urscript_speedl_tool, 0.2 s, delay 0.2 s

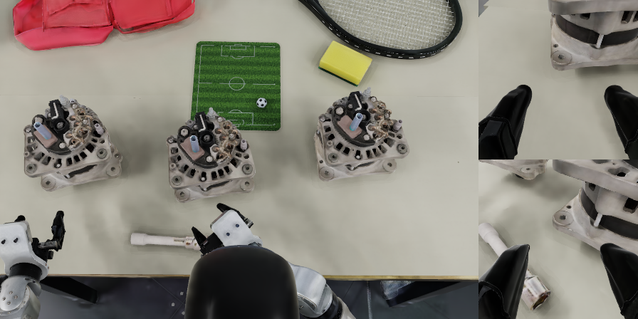R -60 828 231, -64 38 67, 72 -1 69, 57. L -366 827 233, -11 38 92, 99 0 12, 57. Camera 921, -1 92 39, 100 1 0

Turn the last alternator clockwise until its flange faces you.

speedl(in_tool([0.000, 0.000, 0.000, -0.01, -0.01, -0.01]), a=5) # right
rq_move(76) # right
speedl(in_tool([0.001, -0.002, 0.002, 0.00, 0.00, 0.00]), a=5) # left
rq_move(78) # left
